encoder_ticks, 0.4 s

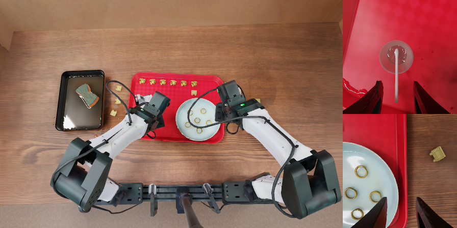R joints 21 84 49 -39 9 25, 285 -171 93, 31 -4 -95, -12 -99 1, 33. L joints -33 92 48 -33 -13 -44, 274 120 56, 30 7 -95, 23 -97 0, 36. Camera 15 30 928, 31 1 -95, -2 -100 -1
2286,3007,2604,1610,2146,2333,33,1678,3100,2595,1670,1899,1543,36

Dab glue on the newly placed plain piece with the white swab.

2286,3007,2604,1610,2147,2332,35,1678,3100,2595,1670,1899,1543,0
